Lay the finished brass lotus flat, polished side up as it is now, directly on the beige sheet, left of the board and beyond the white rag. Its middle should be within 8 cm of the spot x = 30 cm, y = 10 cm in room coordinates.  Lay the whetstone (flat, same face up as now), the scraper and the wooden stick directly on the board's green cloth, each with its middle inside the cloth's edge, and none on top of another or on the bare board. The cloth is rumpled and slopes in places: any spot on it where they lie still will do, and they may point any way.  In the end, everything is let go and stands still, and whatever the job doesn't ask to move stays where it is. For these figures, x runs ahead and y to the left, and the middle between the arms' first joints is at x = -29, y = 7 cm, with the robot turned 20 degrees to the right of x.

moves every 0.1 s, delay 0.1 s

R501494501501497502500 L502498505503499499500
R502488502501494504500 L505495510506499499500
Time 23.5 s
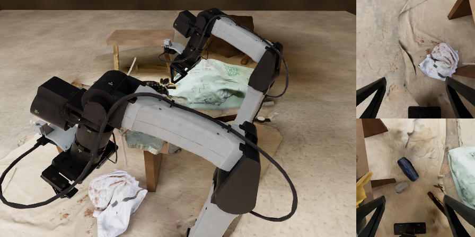C534 R502604476459589519542500591099 L446602347456588518540501592098

R503476501503486509500 L511489523514497495494
R504464499504480513500 L517483535521496491494
R501461486504472515500 L524477546528494486492
R497463473503466516500 L528477550531493481495
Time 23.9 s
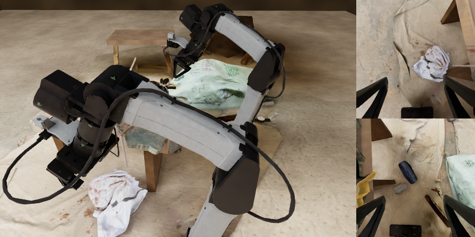C534 R503597479451585518534500594099 L448599353457586527538490592092

R492475457500463514500 L532478552533493477492
R489482448499463513500 L533478553534493475495
R489487447498467511500 L533478551532493475493
R491487450499471511500 L532477549531493476500
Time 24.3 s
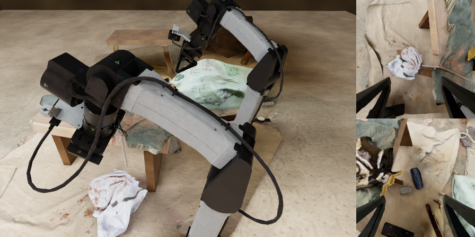C534 R501590471437578502504501600099 L455592368469581549528458586082

R495489459499478509500 L527478542527494479495
R497493469498484507500 L521479536524494482500
R499495479498489504500 L516482526518495485500
R500497485498493503500 L513486518513497488500
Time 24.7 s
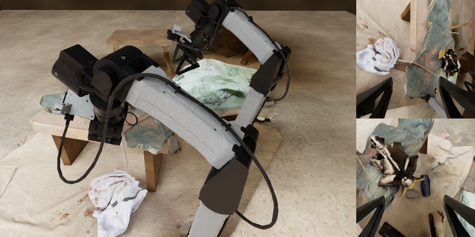C534 R499587461433573490484500599099 L461588380480573566513436575077

R500498489498495502500 L510490511509498492500
R501498490498496502500 L507492507506499495500
R501498490498496501500 L506493506504500497500
R501498491498496501500 L506494504504501498500
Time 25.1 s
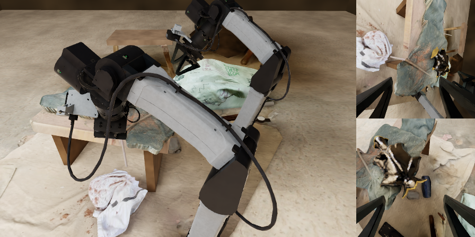C534 R498587460432573488482500598099 L463586382483570569506430572077

R501498492498497501500 L506494504503502499500
R501498494 L505494504503502499500
R501498496 L504494503
R501499498 L503495502
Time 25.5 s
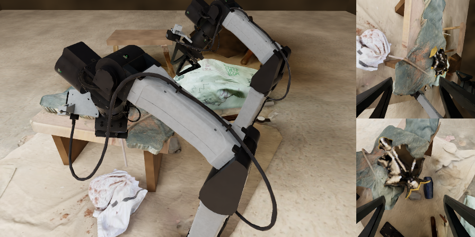C534 R498587458432572485479501598099 L463585383484569571506429570077

L502498501
hold
L501502500
L501502499
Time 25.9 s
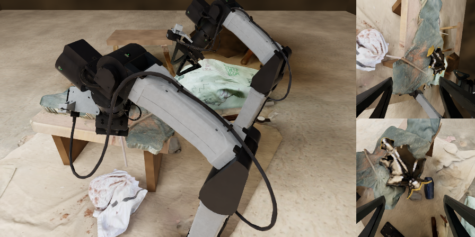C534 R499587457432571484479501598099 L464584383484567572506428569077

L500502499
hold
hold
hold
